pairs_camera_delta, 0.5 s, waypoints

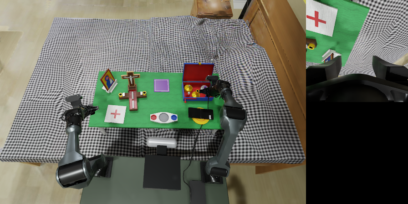R 372 -53 1195, -2 15 99, -100 -2 -1, 16. L -370 48 976, -17 -4 98, -95 25 -16, 61. Camera 1347, 2 -47 -88

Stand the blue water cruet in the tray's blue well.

R: position x=-24 y=-14 z=-61 rotation rx=+0.2 ry=-4.1 rz=-8.4 grip=-7 | L: grip=+1
